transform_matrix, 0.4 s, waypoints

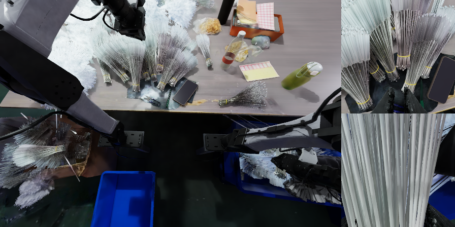R -81 -474 -12, 20 0 -98, -51 -85 -10, 52. L 355 134 256, 37 -23 -90, -18 -97 17, 12. Camera -87 0 553, 38 3 -92, 4 -100 -2
right matrix: 0.836 -0.511 0.198 -0.081 -0.521 -0.854 -0.004 -0.474 0.171 -0.100 -0.980 -0.012; gripper: 0.052
left matrix: 0.910 -0.178 0.374 0.355 -0.097 -0.969 -0.226 0.134 0.402 0.169 -0.900 0.256; gripper: 0.012

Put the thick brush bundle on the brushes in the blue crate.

right matrix: 0.833 -0.515 0.204 -0.079 -0.528 -0.849 0.011 -0.472 0.168 -0.117 -0.979 -0.021; gripper: 0.011
left matrix: 0.910 -0.175 0.375 0.354 -0.095 -0.971 -0.221 0.134 0.403 0.166 -0.900 0.257
